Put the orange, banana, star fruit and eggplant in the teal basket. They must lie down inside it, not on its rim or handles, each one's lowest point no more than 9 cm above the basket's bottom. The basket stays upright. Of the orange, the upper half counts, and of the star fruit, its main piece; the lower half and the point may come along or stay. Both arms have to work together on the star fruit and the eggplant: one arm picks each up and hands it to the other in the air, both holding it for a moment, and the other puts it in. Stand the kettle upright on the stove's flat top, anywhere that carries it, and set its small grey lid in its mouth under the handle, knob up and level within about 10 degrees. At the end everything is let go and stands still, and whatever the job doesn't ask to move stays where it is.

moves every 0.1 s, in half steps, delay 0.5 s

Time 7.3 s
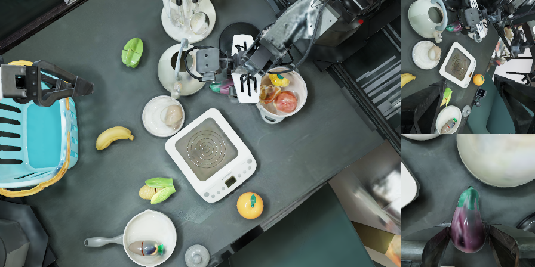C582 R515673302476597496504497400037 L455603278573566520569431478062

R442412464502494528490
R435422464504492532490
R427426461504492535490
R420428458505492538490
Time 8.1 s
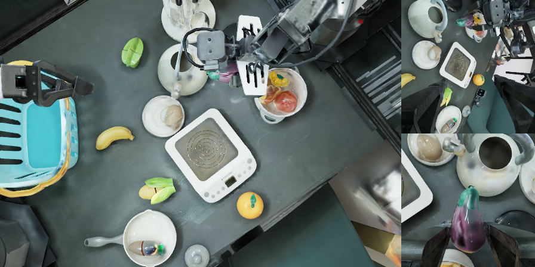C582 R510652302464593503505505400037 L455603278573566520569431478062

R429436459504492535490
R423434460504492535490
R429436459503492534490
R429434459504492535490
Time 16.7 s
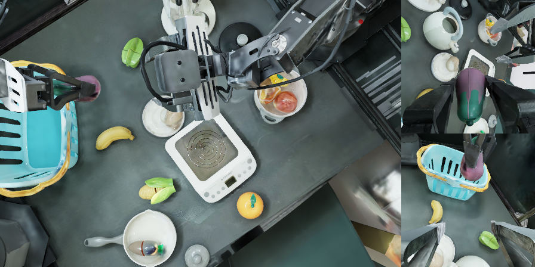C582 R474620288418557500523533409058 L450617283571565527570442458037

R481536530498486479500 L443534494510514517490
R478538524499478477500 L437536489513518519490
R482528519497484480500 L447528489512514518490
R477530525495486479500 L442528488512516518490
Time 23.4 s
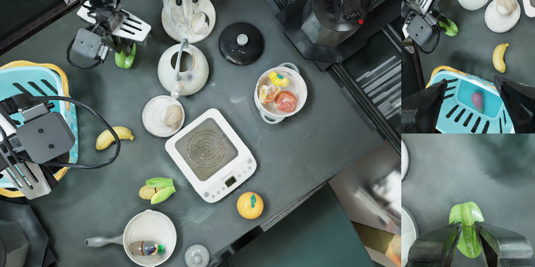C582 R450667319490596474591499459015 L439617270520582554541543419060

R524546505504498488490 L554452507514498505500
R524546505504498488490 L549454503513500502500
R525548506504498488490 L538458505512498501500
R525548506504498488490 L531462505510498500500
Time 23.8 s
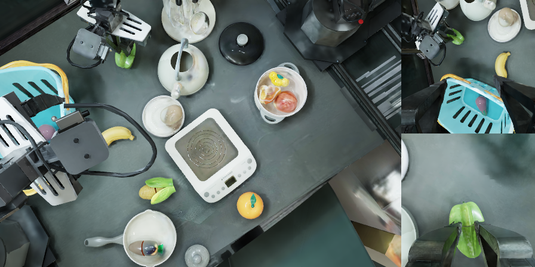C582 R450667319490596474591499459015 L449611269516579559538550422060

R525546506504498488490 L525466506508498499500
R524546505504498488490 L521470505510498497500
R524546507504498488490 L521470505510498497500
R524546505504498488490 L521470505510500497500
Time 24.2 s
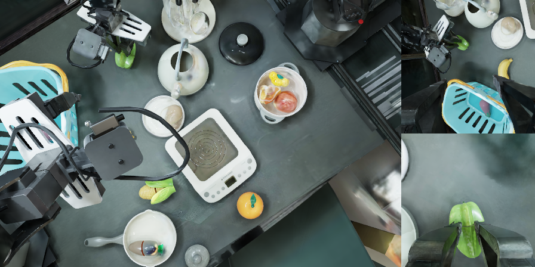C582 R450667319490596474591499460015 L457607269512577563535556425060

R525546506504498488490 L519470504508500496500
R524546505504498488490 L518470506508498496500
R524546507504500488490 L514474505508498496500
R525548506504500488490 L509476504506498495500
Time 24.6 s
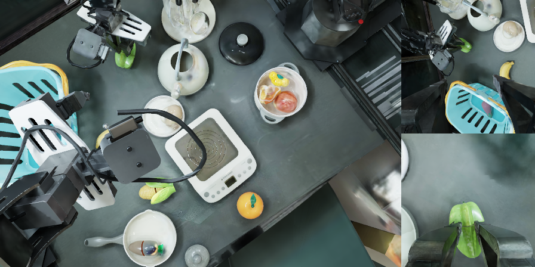C582 R450667319490596474591499460015 L460604269510576565534558426060

R524546507504498488490 L505476506505500493500
R524546507504498488490 L504478505505498493500
R524546505504498488490 L504480505505498493500
R525548506504498488490 L504478505505500493500
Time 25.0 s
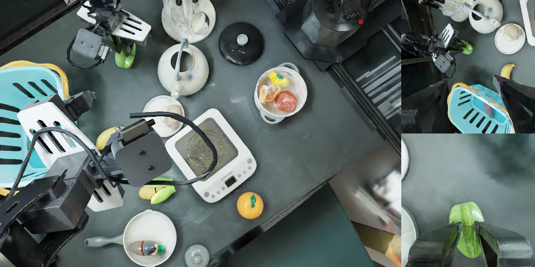C582 R450667319490596474592499460015 L463603269509575566533560428060

R524546507504500488490 L502484504
R524546505504498488490 L499488504
R524546505504498488490 L499490502
R524546505504500488490 L499492502
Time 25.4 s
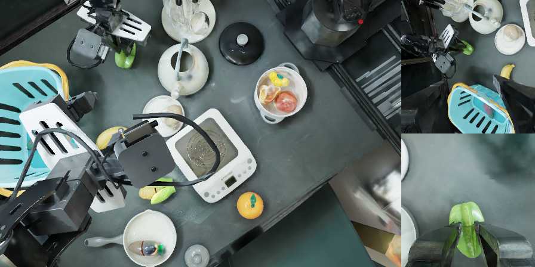C582 R450667319490596474592499460015 L463602269509574566534561428060

R524546505504498488490 L500494500
R524546507504500488490 L498496499
R525548506504500488490
R500500500500500500490 L500500500
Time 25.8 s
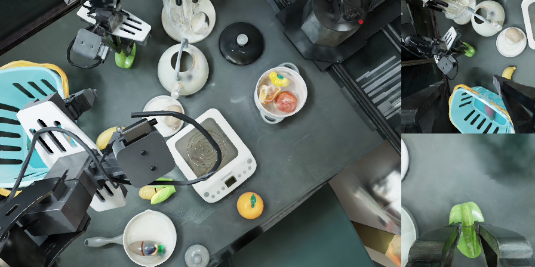C582 R450667319490596474592499460015 L464601269510573567534561429060

R500500500 L500500500
R504510501
R504510501
R504508501501500498540
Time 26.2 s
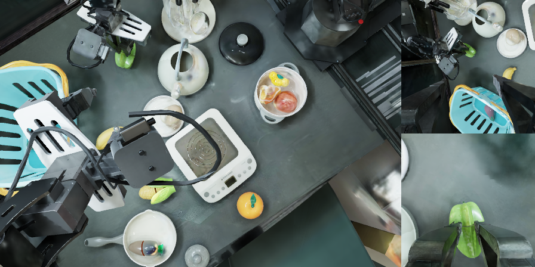C582 R450667319490596474592499460015 L464600269511573568535561429060

R504508501501500498540
R506502502501500496540
R507500500501498496521
R508494499502494497507
R506490499504490498500
R504490498504486498500
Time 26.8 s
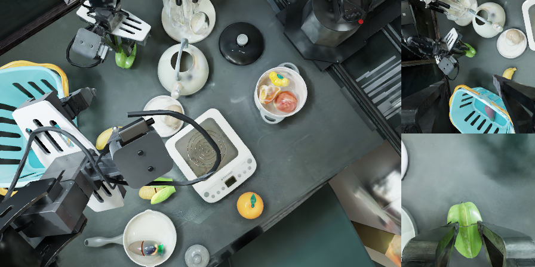C582 R449667320489596475591500459041 L464600269511573568535561429060

R502486497504484498500
R502490497504490498500
R501496496
R500500493
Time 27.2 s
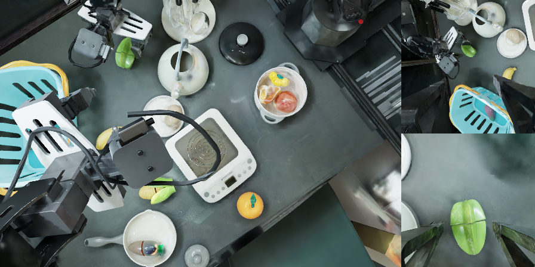C582 R451667320492597476592498462062 L464600269511573568535561429060

R500500490
R500500490
R500502493
R501502496
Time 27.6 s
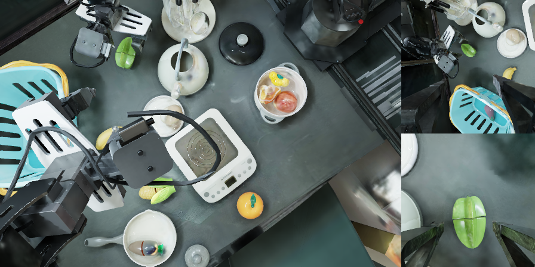C582 R451665321495597477594498467062 L464600269511573568535561429060

hold
hold
hold
hold
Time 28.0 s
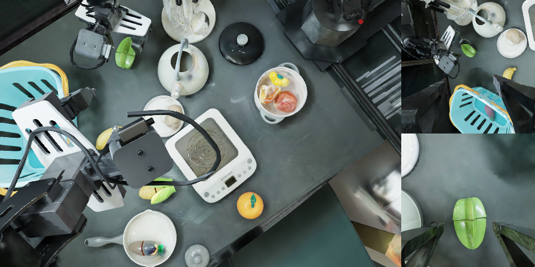C582 R451665320495597477595498468062 L464600269511573568535561429060

R499504502500492500500
R498510499502484501500
R498514499503484500500
R500516497501486498500
R500520497501490498500
R501524496
R500524497
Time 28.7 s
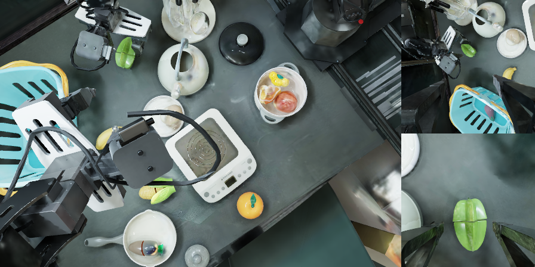C582 R451666320496597477596498472062 L464600269511573568535561429060

R501522496
R502520497
R505520496
R507522497
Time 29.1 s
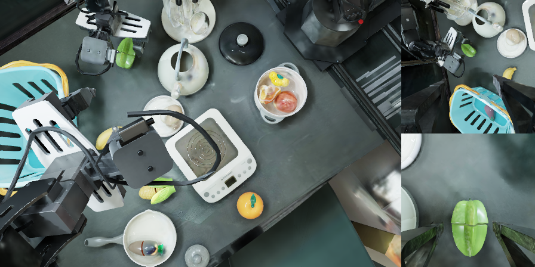C582 R451670319498598478597497478062 L464600269511573568535561429060

R509524494
R511520495
R510514497
R510510500
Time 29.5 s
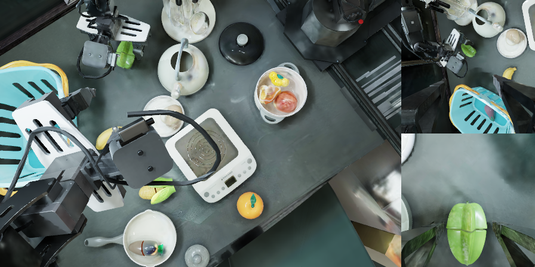C582 R450672319496598479598499478062 L464600269511573568535561429060

R511508498500500497460
R510508500500500497460
R510506500500500497460
R509506501498500499460
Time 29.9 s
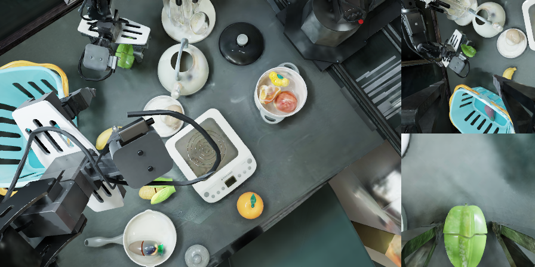C582 R450674319496598479598499478062 L464600269511573568535561429060

R508506499498500499460
R506504499500500497460
R506504499
R507506500
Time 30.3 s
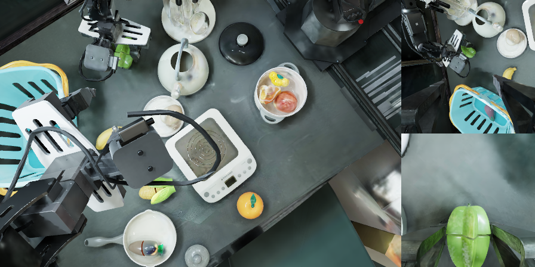C582 R450675319496598479598499478043 L464600269511573568535561429060

R506506499
R504506501
R504504501
R504504501
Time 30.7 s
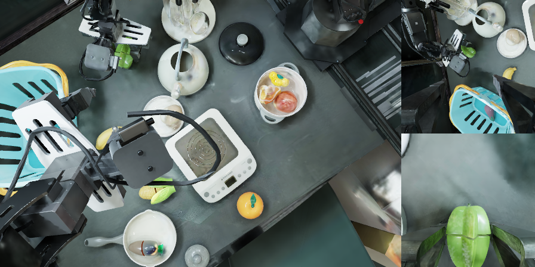C582 R450674319496597478598499478043 L464600269511573568535561429060

R504506501
R503504500
R501504498
hold
R502504501
hold
R501504498
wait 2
R500480503
R501456506
R498428506
R489400505495500507490
R480380503495502511490
R485380487484504508490
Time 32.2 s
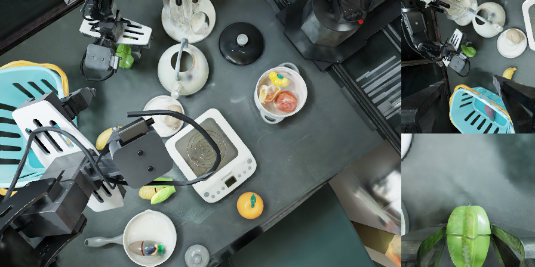C582 R451675319498598478598497478043 L464600269511573568535561429060

R491386471475506504490
R491402471474506501490
R494404464470506501490
R498404454464506499490
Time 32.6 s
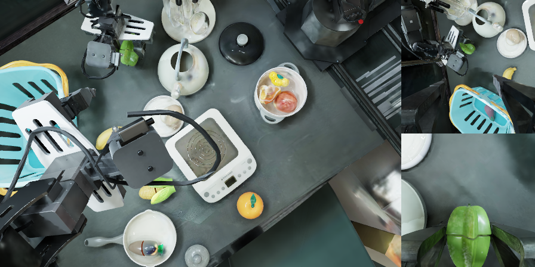C582 R454669318504597478598492480043 L464600269511573568535561429060

R496418465472506502490
R494416464472506502490
R498410454466506500490
R496420465472506502490
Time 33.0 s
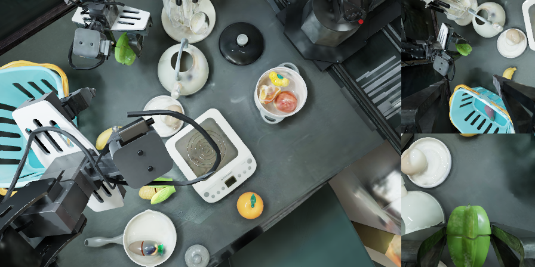C582 R456656312509593464597483481043 L464600269511573568535561429060

R497418463472506502490
R499408457466508500490
R497418466472506502490
R498416464470506501490
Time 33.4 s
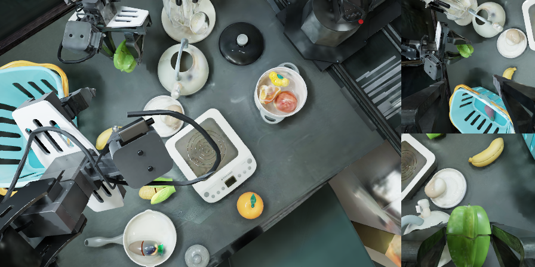C582 R458648305514586450595475482043 L464600269511573568535561429060

R502414460468506500490
R498418464472506502490
R500424468475506504490
R500430473476506503490
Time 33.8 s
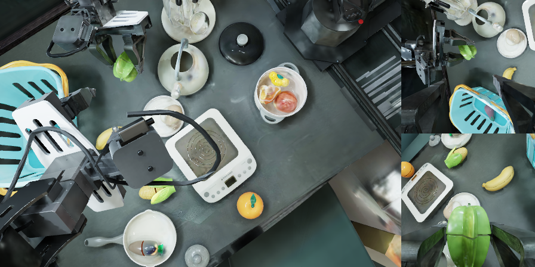C582 R461641297518575436593465486043 L464600269511573568535561429060

R503434472478504504490
R503442475482504502490
R502446480485504504490
R503450482487502505490
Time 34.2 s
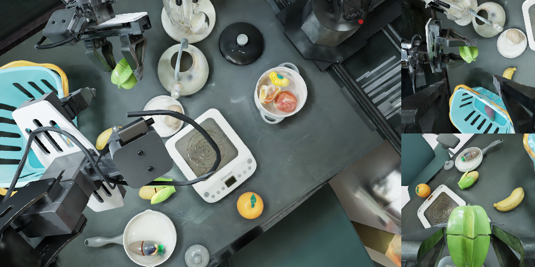C582 R462632290520561424590458490043 L464600269511573568535561429060

R502454484489502505490
R502454484489502505490
R503456485489502505490
R503454485489502505490
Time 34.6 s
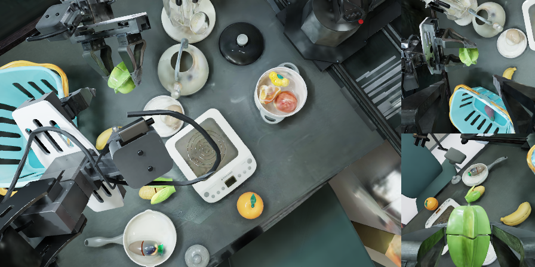C582 R463628286520553417589454493043 L464600269511573568535561429060

R503460490491502506490
R499462494494502508490
R500466497497502508490
R498464499497502508490
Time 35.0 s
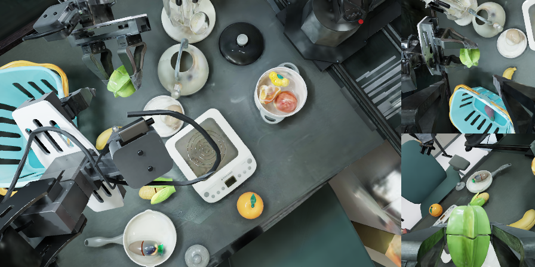C582 R464625284521548415588452495043 L464600269511573568535561429060

R498464499497502508490
R498466499497502508490
R497474498497502508490
R496484499
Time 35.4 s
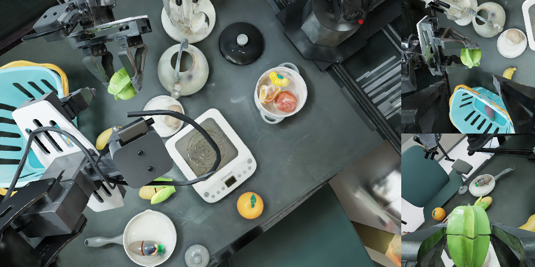C582 R464624283521546414587451496043 L464600269511573568535561429060

R496492502
R497496500
R497496500
R497496500
hold
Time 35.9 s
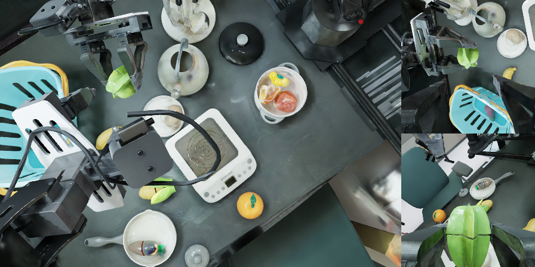C582 R464621282520545413588454496043 L464600269511573568535561429060

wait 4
L498516513498504503500
L493528527497508505500
L489550546495508507500
L487560552495506507500
L490558545495504507500
L496554537497502505500
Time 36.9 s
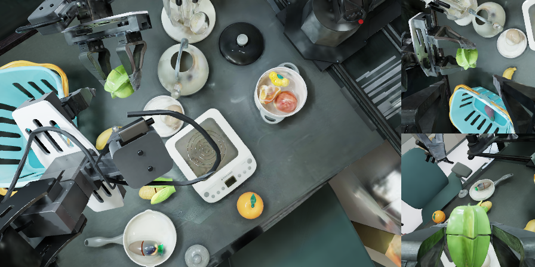C582 R464620282519545413589454496043 L464600270512573567534561428060

L501546530
L499542526
L498536520
L497528515
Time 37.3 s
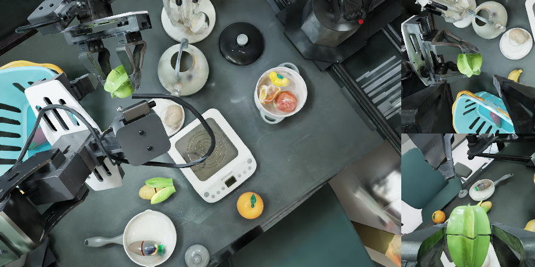C582 R464620282519545413589454496043 L463606276513574566530560426060

L498526513
L495526514
L495526514
L494526515
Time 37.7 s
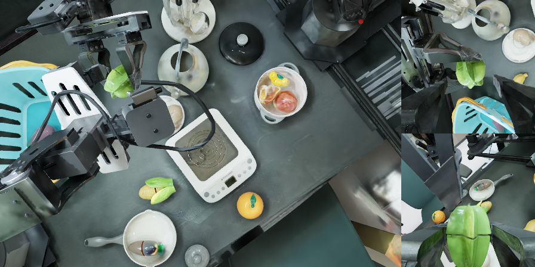C582 R464620282519545413589454496043 L464612282513574565529560426060

L494526515
L494522513
L494516508
L494514505
